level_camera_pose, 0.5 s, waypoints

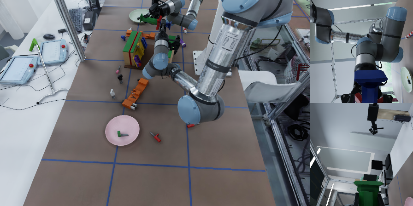R -56 641 1074, -73 -3 -68, -8 100 4, 31. L 44 651 1028, 6 -5 100, -7 100 5, 50. Camera 1026, 0 82 58, 100 0 0
R486660518427497432492600504031 L511663507506495600493600505050

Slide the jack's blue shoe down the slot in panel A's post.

R486660518427497432492600504000 L511663509505495600493600505050
